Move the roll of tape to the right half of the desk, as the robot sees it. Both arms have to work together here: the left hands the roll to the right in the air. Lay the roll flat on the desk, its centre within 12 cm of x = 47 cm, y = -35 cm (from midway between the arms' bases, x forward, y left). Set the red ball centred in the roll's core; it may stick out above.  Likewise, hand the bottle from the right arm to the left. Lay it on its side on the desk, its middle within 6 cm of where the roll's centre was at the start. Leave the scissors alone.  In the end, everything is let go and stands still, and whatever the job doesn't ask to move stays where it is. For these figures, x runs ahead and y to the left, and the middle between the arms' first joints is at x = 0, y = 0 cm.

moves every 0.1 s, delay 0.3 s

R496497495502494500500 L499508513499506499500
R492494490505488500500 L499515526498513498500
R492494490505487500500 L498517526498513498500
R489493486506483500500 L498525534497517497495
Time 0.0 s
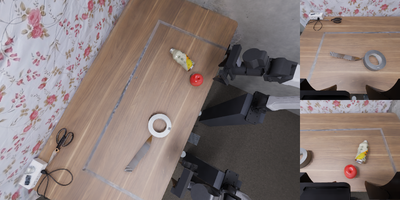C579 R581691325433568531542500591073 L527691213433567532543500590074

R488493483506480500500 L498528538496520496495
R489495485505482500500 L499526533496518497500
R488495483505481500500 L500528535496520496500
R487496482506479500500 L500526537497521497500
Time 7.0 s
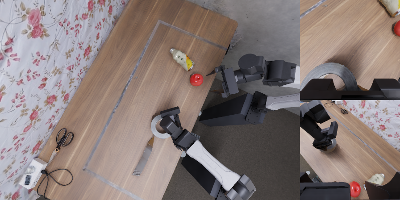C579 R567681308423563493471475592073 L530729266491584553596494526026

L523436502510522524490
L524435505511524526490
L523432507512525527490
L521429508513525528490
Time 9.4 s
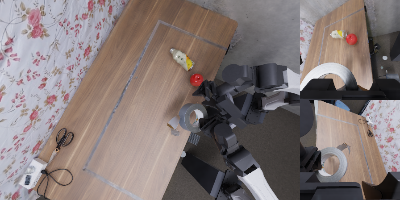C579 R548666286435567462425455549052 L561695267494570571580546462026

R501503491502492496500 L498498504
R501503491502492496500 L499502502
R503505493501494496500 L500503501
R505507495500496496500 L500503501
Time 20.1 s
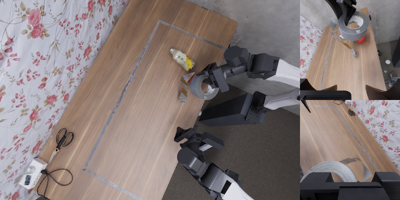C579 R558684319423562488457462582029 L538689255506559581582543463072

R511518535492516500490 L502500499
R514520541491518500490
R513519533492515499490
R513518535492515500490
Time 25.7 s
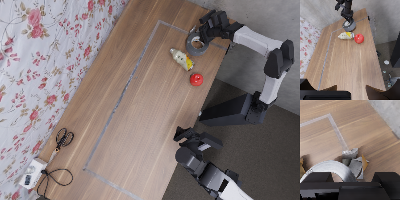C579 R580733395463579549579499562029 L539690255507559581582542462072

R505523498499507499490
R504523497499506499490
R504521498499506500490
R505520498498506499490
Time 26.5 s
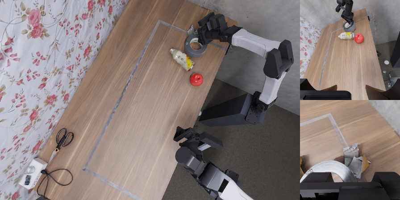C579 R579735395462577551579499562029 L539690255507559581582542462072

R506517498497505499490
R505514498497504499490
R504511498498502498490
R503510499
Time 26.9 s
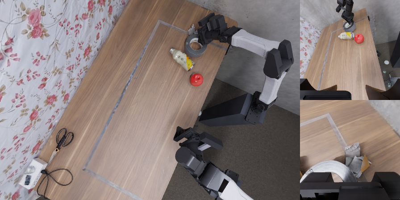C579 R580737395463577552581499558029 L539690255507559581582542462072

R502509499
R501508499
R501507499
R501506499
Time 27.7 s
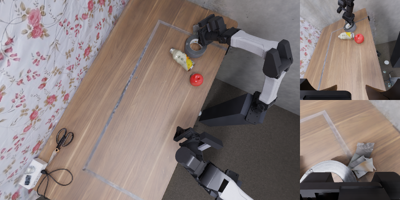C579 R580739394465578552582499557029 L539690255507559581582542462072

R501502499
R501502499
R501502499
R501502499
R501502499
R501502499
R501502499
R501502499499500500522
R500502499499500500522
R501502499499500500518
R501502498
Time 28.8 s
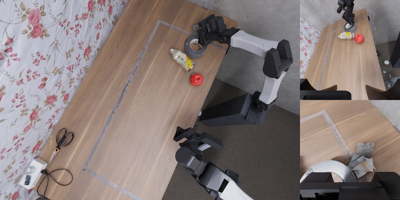C579 R580739394465578552582499557032 L539690255507559581582542462072

R501503498
R502503498
R501501498
R501498498
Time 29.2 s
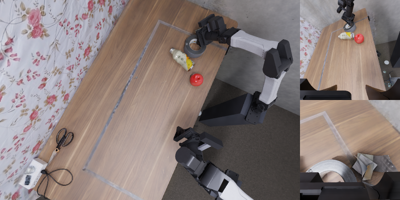C579 R580739395465577552582499557051 L539690255507559581582542462072

R501489498
R501479499
R501467499
R501457499
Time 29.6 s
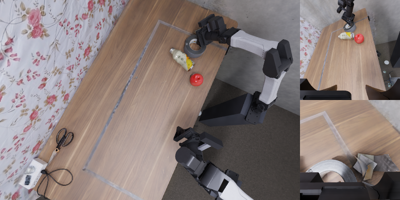C579 R580739395465578552582499557051 L539690255507559581582542462072

R501445496
R503437492
R497446477499498499505
R490458463499496499505
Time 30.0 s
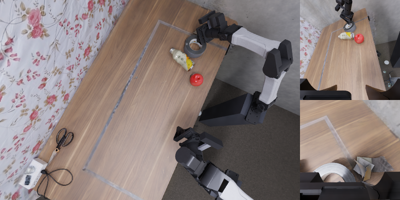C579 R579731396465578552582499557051 L539690255507559581582542462072

R487472452498495498500
R484482448497495498506
R488491448497497497506
R492496451497498497505
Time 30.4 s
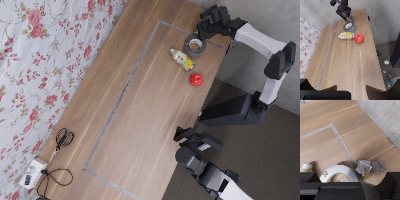C579 R574720391462577551579499561055 L539690255507559581582542462072

R499494466499501497500
R498491468500501498506
R495488467501501499506
R493488463501500500500
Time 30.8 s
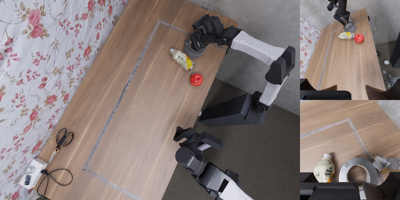C579 R566723377460580545574500567062 L539690255507559581582542462072

R493486468
R494485473502500501506
R496484481503501501506
R498484483503501501505
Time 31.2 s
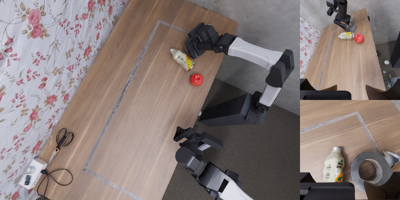C579 R561725365460582541571500570068 L539690255507559581582542462072

R498484484503501502500
R499484485503501502500
R500483489503502502500
R500481492503502503500
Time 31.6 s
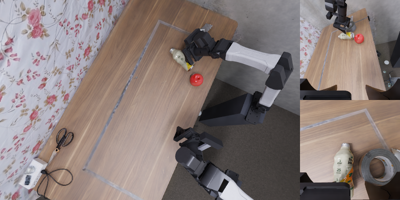C579 R558726360460582540570499572074 L539690255507559581582542462072

R500481493503502503500
R500481492503502503500
R500482491504502502500
R501482493504502502500
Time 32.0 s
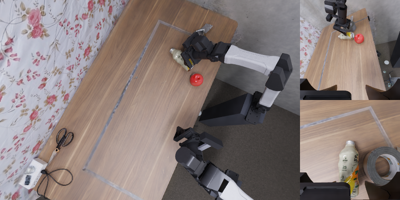C579 R557727357460583539569500572074 L539690255507559581582542462072

R503482496503502502500
R504481499503503503500
R505481500503503503500
R505481500503503503500
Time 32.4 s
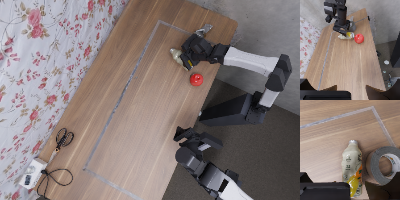C579 R556727355459583539569499573074 L539690255507559581582542462072

R505481501503503503500
R504483501503502503500
R502488501502501502500
R502497500
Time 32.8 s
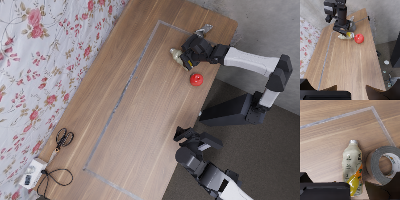C579 R557725355459582540570499572074 L539690255507559581582542462072

R501504500
R501505499
R500504499
R500504500
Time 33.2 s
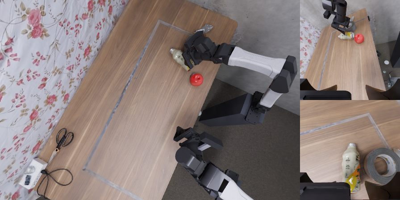C579 R557721355458580543570499571074 L539690255507559581582542462072

R500503500
R500503500
R500503500
R500503500
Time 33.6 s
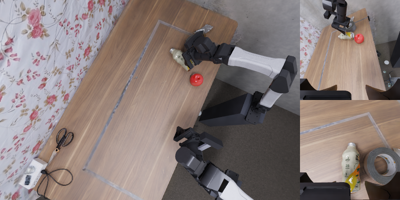C579 R557721355458580543570499571074 L539690255507559581582542462072

R500503500
R500503500
R500503500
R500503500
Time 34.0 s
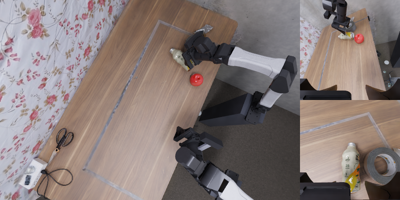C579 R557721355458580543570499571074 L539690255507559581582542462072

R500503500
R500503500
R500503500
R500502500
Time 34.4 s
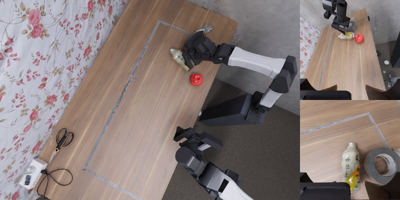C579 R557721355458580543570499571074 L539690255507559581582542462072

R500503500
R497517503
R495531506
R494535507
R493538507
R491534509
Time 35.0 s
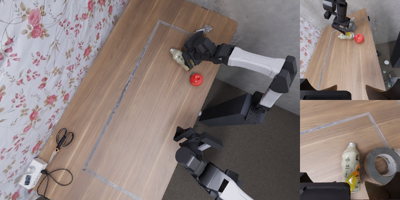C579 R557724355458580543570499571074 L539690255507559581582542462072

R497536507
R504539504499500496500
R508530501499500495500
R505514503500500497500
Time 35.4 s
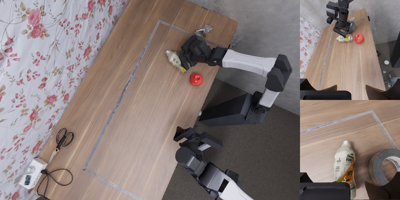C579 R552732357454578543570502571074 L539690255507559581582542462072

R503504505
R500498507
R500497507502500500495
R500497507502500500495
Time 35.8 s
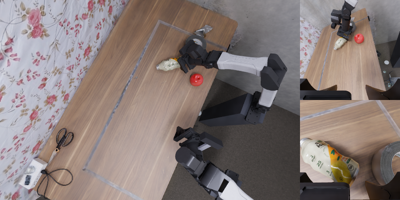C579 R555741356458581541570500571074 L539690255507559581582542462072

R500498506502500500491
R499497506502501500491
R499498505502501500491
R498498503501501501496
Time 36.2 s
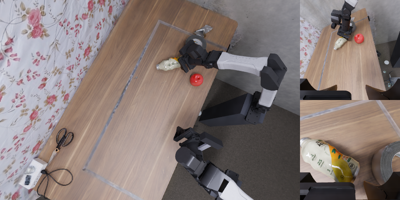C579 R555740356458581541570500572060 L539690255507559581582542462072

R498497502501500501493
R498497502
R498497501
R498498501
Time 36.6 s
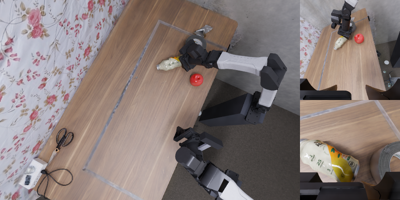C579 R555741357459581542570499571049 L539690255507559581582542462072

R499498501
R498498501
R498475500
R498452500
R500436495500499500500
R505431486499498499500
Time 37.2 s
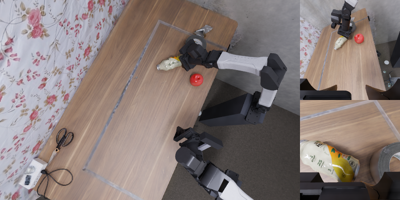C579 R554740358458580543570499571051 L539690255507559581582542462072

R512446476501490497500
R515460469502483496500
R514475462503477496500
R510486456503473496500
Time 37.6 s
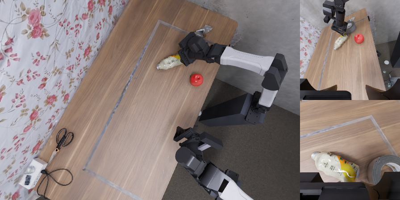C579 R551723360454577545570499572051 L539690255507559581582542462072

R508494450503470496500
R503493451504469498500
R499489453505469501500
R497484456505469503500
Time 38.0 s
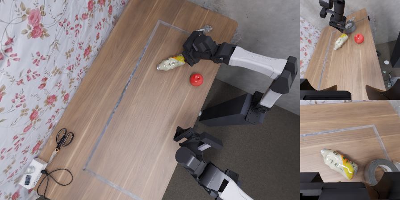C579 R554717354449576540554492583051 L539690255507559581582542462072

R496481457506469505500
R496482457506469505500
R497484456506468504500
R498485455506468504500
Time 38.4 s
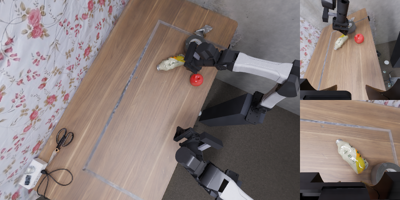C579 R553715343440575528527486595051 L539690255507559581582542462072

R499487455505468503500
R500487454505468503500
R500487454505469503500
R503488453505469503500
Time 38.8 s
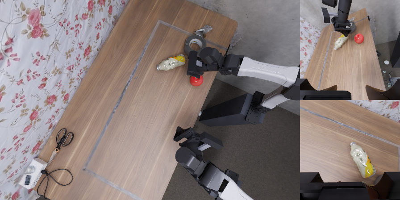C579 R552713335434573518505480598051 L539690255507559581582542462072

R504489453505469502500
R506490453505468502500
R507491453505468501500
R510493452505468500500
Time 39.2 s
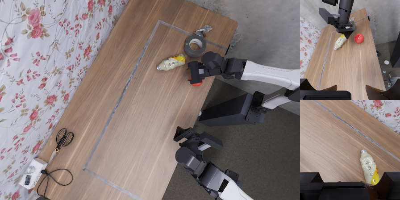C579 R550710327429570504479473594051 L539690255507559581582542462072

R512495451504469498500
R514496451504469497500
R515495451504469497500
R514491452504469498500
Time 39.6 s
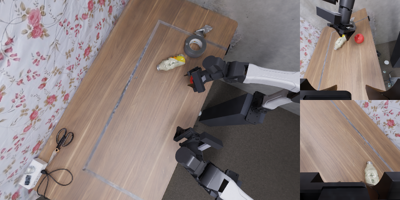C579 R547707317428568489454464581051 L539690255507559581582542462072

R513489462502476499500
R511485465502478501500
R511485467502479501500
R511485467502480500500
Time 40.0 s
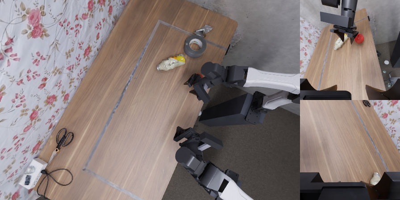C579 R548708308434571476435461565051 L539690255507559581582542462072

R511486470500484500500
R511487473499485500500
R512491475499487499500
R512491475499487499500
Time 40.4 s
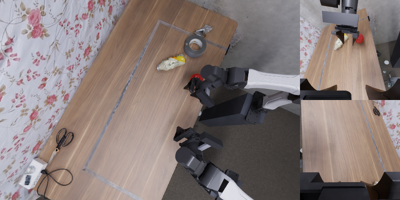C579 R547705303436571471428458555051 L539690255507559581582542462072

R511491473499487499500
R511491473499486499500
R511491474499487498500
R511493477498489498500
